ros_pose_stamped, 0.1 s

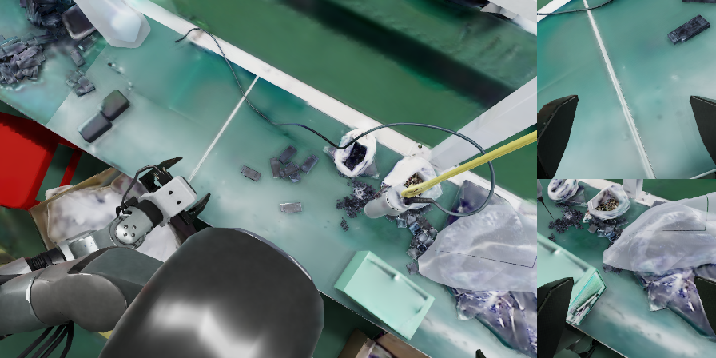R 174 -340 202, 69 44 -58, 50 -87 -6, 82. L 153 214 58, 82 -7 -57, -32 -88 -34, 82. Camera 110 13 728, 18 11 -98, 54 -84 0
right_pose: {position: {x: 0.1745, y: -0.3405, z: 0.2024}, orientation: {x: -0.862, y: -0.215, z: -0.435, w: 0.145}}
right_gripper: {position: 0.0818}
left_pose: {position: {x: 0.1532, y: 0.2136, z: 0.0581}, orientation: {x: -0.858, y: 0.227, z: -0.454, w: 0.080}}
left_gripper: {position: 0.0818}

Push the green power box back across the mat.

left_pose: {position: {x: 0.1278, y: 0.2035, z: 0.0570}, orientation: {x: -0.870, y: 0.150, z: -0.463, w: 0.074}}
